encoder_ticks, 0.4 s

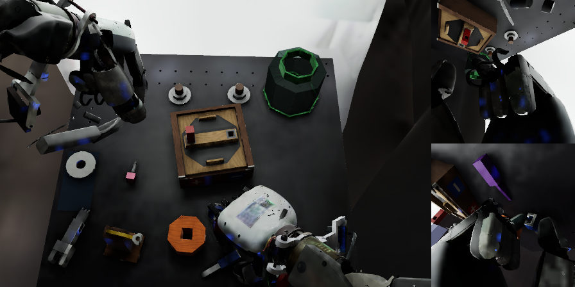R joints -42 -65 40 53 30 -113, 322 -45 12, -33 64 -70, -88 -47 0, 18, tips 40 92 65, 42 47 70, 23 74 2, 36 73 -13, 47 71 -29. L joints -4 -74 90 5 53 25, 500 87 173, -35 -71 -61, 84 6 -55, 23, tips 34 -96 76, 32 -45 78, 25 -73 17, 41 -70 5, 56 -67 -8. Camera 165 -14 701, 46 -1 -89, -2 -100 0
1570,1305,2500,2652,2385,767,18,40,92,65,42,47,70,23,74,2,36,73,-13,47,71,-29,2004,1206,3075,2105,2647,2336,23,34,-96,76,32,-45,78,25,-73,17,41,-70,5,56,-67,-8

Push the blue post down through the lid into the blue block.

1566,1304,2500,2637,2388,783,8,41,89,64,42,51,69,23,74,2,36,73,-13,47,71,-29,2004,1206,3075,2105,2647,2336,27,34,-96,76,32,-45,78,25,-73,17,41,-70,5,56,-67,-8
